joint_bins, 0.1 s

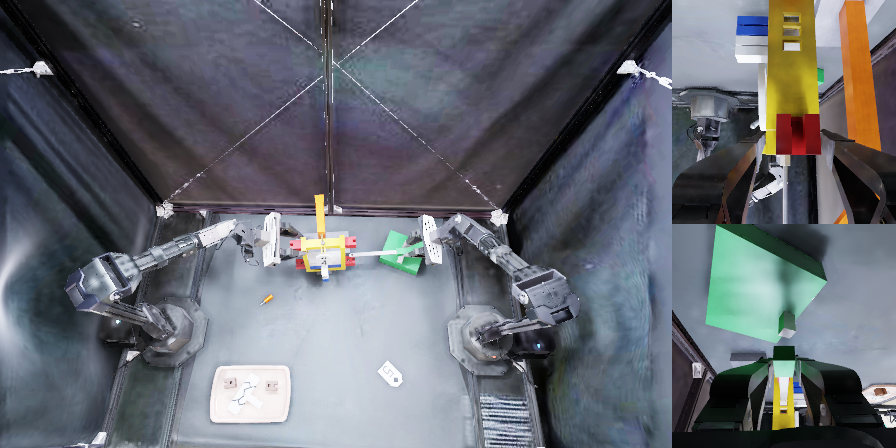R joints -69 -7 39 -138 -56 -97, 244 -238 112, -5 56 -83, -100 -9 0, 20. L joints 43 -6 30 127 -36 73, 217 76 198, 7 -77 -64, 100 9 0, 42. Camera -241 -32 1236, 45 1 -89, 2 -100 0

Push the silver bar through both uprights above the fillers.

130 129 127 128 129 129 37 128 128 128 128 128 128 2
